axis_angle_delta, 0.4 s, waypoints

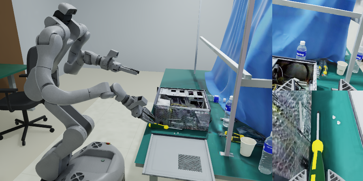R 566 -80 68, 66 32 -69, -4 -89 -45, 24. L 442 7 356, 97 -8 -25, -4 -99 16, 58. Base. Camera 662 -1264 703, -16 93 -34, 99 17 0

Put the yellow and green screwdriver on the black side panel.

right position: 5.5 0.9 -1.6; rotation: -0.84 0.15 -0.52 2.1; gripper: 2.4
left position: 0.0 0.0 0.0; rotation: -0.79 0.42 -0.44 0.1; gripper: 6.0
base: 0.0 0.0 0.0
